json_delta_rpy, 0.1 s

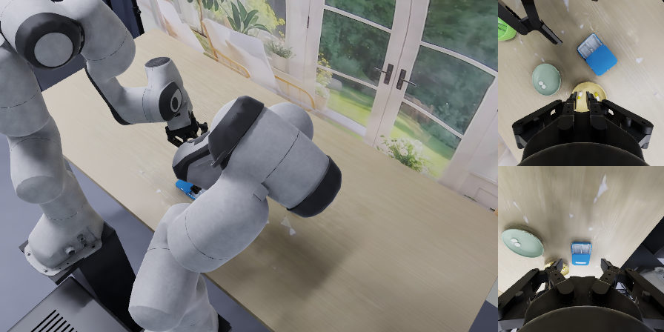R 324 19 86, -4 48 -88, -100 -6 1, 80. L 406 136 74, 8 -21 -97, -77 61 -19, 20. Camera -221 -588 1122, 50 40 -77, 62 -78 0

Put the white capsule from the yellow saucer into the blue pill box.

{"right": {"position": {"x": 6.7, "y": -9.1, "z": 0.9}, "rotation": {"roll": -0.9, "pitch": -0.2, "yaw": 0.9}}, "left": {"position": {"x": 1.9, "y": 0.7, "z": -4.2}, "rotation": {"roll": 0.7, "pitch": -0.6, "yaw": -1.5}}}
